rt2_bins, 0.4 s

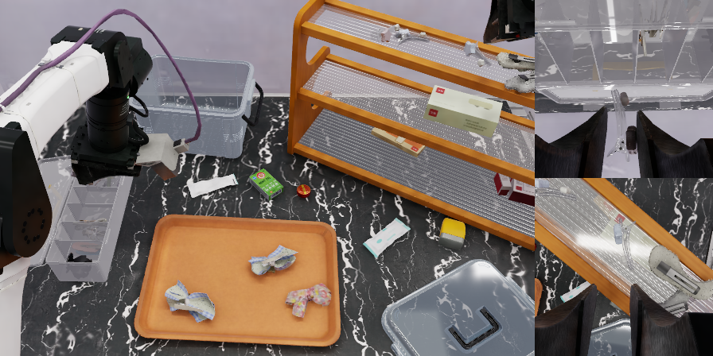R 458 -305 362, 75 10 -66, 14 -99 2, 26. L 418 287 121, -1 21 -98, -100 2 2, 22. Camera -115 -3 734, 65 0 -76, 1 -100 0

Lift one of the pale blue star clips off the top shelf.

0 136 128 123 128 129 128 182 128 128 128 128 128 128 203
